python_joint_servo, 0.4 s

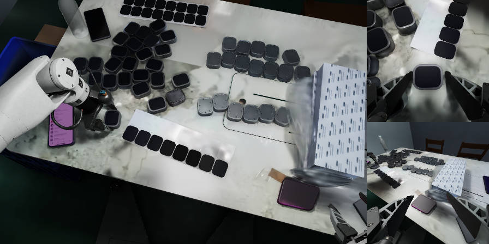R joints -123 -78 152 -121 1 28 81, 264 -394 182, 76 34 -56, 40 -91 -1, 82. L joints 48 -41 -34 -71 -1 15 -69, 450 249 18, 4 -36 -93, -99 -12 0, 76. Camera 111 -39 835, 41 7 -91, 16 -99 0
right.servo_j([-2.150, -1.363, 2.654, -2.114, 0.012, 0.493, 1.422])
right.gripper.move(0.082)
left.servo_j([0.832, -0.717, -0.602, -1.232, -0.014, 0.262, -1.199])
left.gripper.move(0.076)

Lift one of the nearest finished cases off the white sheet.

left.servo_j([0.829, -0.718, -0.600, -1.230, -0.013, 0.260, -1.198])
left.gripper.move(0.049)
